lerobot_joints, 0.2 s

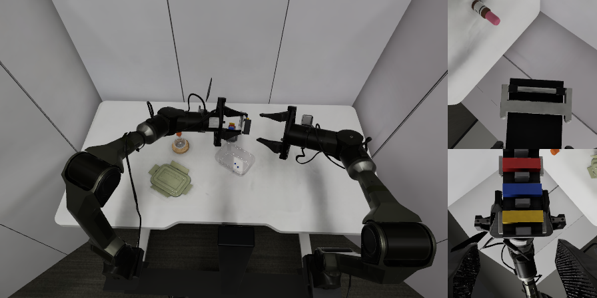R joints 4 77 -53 86 62 19, 303 -101 332, 39 90 -22, -60 6 -80, 61. L joints -23 99 -73 -89 49 -17, 351 -43 292, 22 -94 -26, 61 -8 79, 44. Camera -162 -14 910, 56 3 -83, 5 -100 0
{"right_j1.pos": 3.7, "right_j2.pos": 76.7, "right_j3.pos": -52.7, "right_j4.pos": 85.8, "right_j5.pos": 61.7, "right_j6.pos": 19.3, "right_grip.pos": 61, "left_j1.pos": -23.5, "left_j2.pos": 98.8, "left_j3.pos": -72.6, "left_j4.pos": -88.8, "left_j5.pos": 48.6, "left_j6.pos": -16.6, "left_grip.pos": 44}

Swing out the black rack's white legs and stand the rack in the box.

{"right_j1.pos": 3.7, "right_j2.pos": 76.6, "right_j3.pos": -52.7, "right_j4.pos": 85.8, "right_j5.pos": 61.7, "right_j6.pos": 19.4, "right_grip.pos": 63, "left_j1.pos": -23.3, "left_j2.pos": 98.1, "left_j3.pos": -73.0, "left_j4.pos": -88.9, "left_j5.pos": 50.0, "left_j6.pos": -16.4, "left_grip.pos": 30}
